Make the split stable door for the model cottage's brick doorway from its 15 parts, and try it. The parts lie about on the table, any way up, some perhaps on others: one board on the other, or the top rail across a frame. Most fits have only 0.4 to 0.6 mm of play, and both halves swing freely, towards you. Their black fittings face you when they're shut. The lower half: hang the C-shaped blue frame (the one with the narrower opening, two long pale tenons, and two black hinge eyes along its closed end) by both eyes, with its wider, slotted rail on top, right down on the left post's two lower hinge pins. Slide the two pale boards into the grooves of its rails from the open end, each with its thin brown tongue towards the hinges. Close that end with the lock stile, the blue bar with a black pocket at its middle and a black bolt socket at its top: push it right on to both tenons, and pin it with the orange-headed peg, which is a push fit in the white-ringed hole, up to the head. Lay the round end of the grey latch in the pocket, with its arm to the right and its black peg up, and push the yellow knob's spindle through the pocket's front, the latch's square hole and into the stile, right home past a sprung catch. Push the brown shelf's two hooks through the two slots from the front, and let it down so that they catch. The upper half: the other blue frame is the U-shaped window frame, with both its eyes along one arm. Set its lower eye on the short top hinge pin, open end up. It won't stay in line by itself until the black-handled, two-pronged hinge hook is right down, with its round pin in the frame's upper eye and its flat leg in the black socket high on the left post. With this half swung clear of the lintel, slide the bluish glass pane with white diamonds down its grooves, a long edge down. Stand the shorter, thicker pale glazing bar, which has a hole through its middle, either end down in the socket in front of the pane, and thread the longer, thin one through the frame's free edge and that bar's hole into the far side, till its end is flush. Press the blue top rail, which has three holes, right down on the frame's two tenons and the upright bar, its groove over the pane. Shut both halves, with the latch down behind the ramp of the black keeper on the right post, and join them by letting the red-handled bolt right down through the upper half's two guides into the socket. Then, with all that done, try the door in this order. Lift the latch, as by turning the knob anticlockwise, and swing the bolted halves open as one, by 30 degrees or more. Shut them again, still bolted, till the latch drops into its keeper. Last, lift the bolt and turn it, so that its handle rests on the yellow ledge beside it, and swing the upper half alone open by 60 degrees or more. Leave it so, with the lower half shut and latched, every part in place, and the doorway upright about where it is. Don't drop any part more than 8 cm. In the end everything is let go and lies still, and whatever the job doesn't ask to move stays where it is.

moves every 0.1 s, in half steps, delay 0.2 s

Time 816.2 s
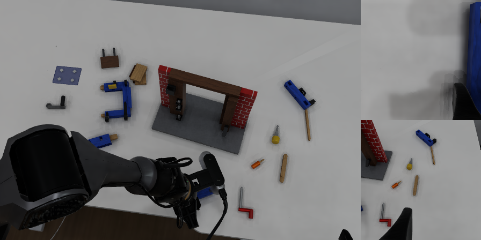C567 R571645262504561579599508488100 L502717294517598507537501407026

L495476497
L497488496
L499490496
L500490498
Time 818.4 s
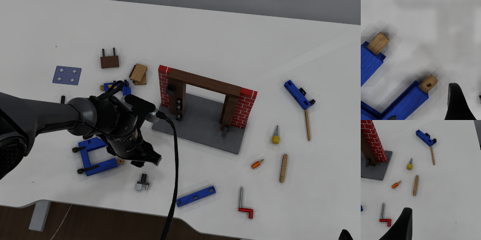C567 R571645262504561579599508488100 L469708316504600500592496461034

L390490509478418505500
L397492500480422505500
L404494495480426505500
L438516490486450504500
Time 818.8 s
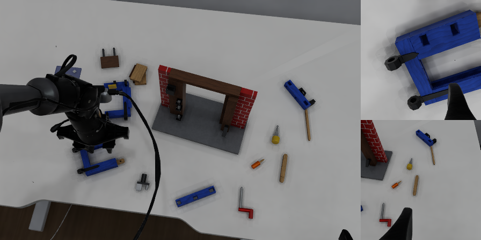C567 R571645262504561579599508488100 L448706320503599490599498511034

L470536488492472501500
L490532489496488501500
L497524494498494500500
L496514499
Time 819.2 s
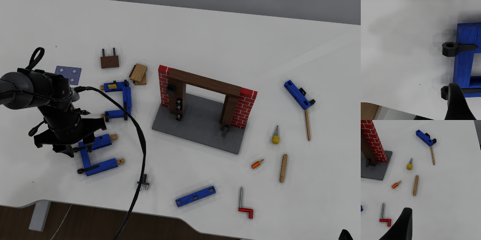C567 R571645262504561579599508488100 L440708317505599485595500530034

L496510499
L496510499
L496510499
L496508499
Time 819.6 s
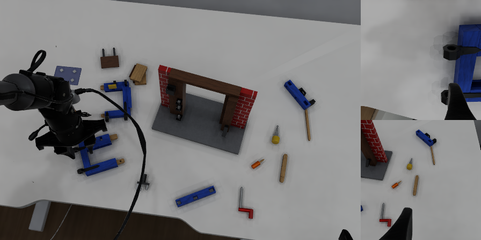C567 R571645262504561579599508488100 L440709318505599485595500531034

L498504498
hold
hold
hold
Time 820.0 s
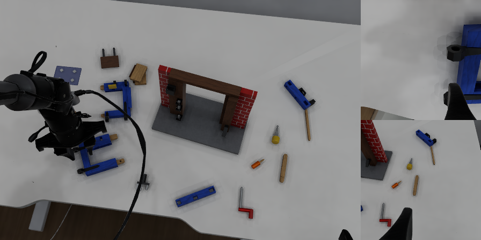C567 R571645262504561579599508488100 L440710317505599484595501531034

L500514500
L502530498500498502500
L503538495
L503542495
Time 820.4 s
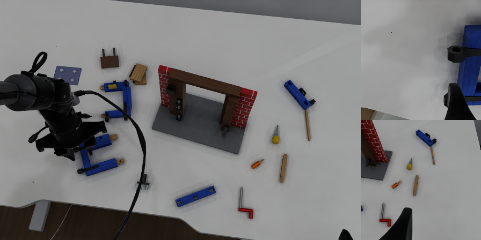C567 R571645262504561579599508488100 L440712317505599484595501532034

L503536495
L505530495
L506518497
L504508499
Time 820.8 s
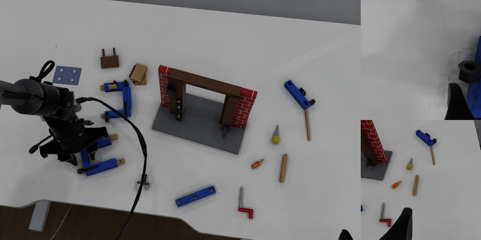C567 R571645262504561579599508488100 L440717316504599484594502534034

L504502499502504498472
L504500499500504498472
L504498499500504500486
L502498500500504500493
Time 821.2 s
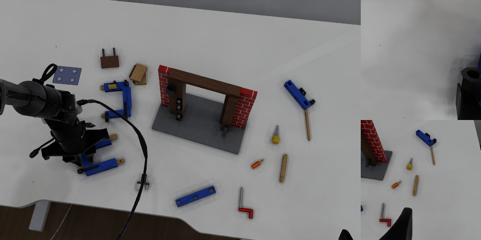C567 R571645262504561579599508488100 L440719316504599485594501535017

L502498502502504500493
L502500502502504500493
hold
hold
hold
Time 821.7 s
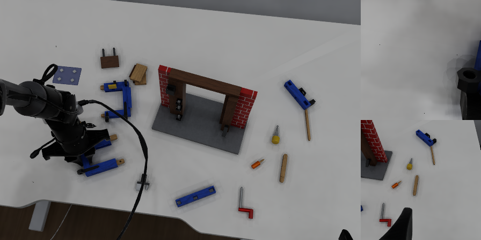C567 R571645262504561579599508488100 L441719316505599485594501534014

hold
L500484500
L500468498
L500454500
L499450496
L497466494
L497480494
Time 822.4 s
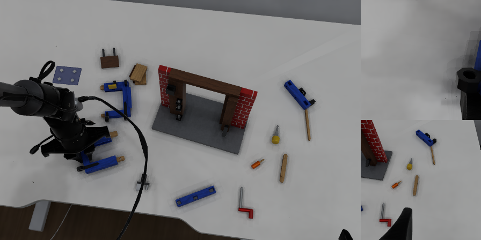C567 R571645262504561579599508488100 L441715317505599486595500533014

L498490498
L498492498
L500494498
L500494500
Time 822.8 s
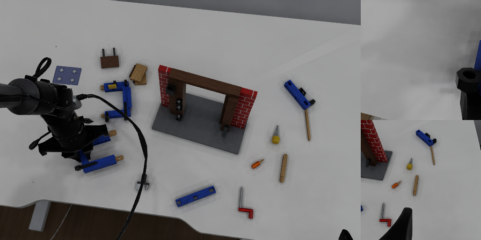C567 R571645262504561579599508488100 L441712316505599486595500532014

L500496500
hold
hold
hold
